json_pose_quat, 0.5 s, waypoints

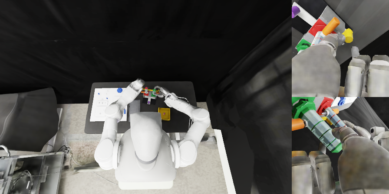R 554 -93 157, 18 78 -60, -97 26 4, 27, tips -40 -78 197, -39 -114 197, -19 -77 100, 0 -79 94, 19 -84 81. L 615 37 131, 1 9 -100, 98 -18 0, 25, tips -42 81 195, -40 113 196, -17 76 101, 2 78 95, 22 81 85. Camera 48 -4 1268, 37 0 -93, -1 -100 -1
{"right": {"position": [0.554, -0.093, 0.157], "rotation": [0.345, -0.539, 0.714, 0.286], "gripper": 0.027, "thumb": [-0.040, -0.078, 0.197], "index": [-0.039, -0.114, 0.197], "middle": [-0.019, -0.077, 0.100], "ring": [0.000, -0.079, 0.094], "little": [0.019, -0.084, 0.081]}, "left": {"position": [0.615, 0.037, 0.131], "rotation": [0.030, -0.767, -0.640, -0.034], "gripper": 0.025, "thumb": [-0.042, 0.081, 0.195], "index": [-0.040, 0.113, 0.196], "middle": [-0.017, 0.076, 0.101], "ring": [0.002, 0.078, 0.095], "little": [0.022, 0.081, 0.085]}}

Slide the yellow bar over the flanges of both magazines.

{"right": {"position": [0.554, -0.093, 0.149], "rotation": [0.343, -0.542, 0.714, 0.281], "gripper": 0.000, "index": [-0.039, -0.113, 0.197]}, "left": {"position": [0.616, 0.037, 0.131], "rotation": [0.029, -0.768, -0.639, -0.033], "gripper": 0.028, "thumb": [-0.042, 0.082, 0.195], "index": [-0.040, 0.112, 0.196]}}
